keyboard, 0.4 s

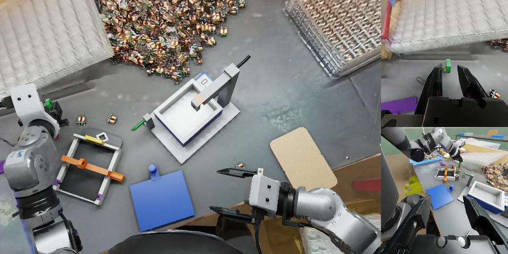R 52 574 50, -92 34 19, 20 0 98, 60. L -318 655 243, -23 64 73, 95 0 30, 28. Camera 718, 0 96 28, 100 0 0

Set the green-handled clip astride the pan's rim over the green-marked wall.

R> x1 L> a1 f8 w4 x1
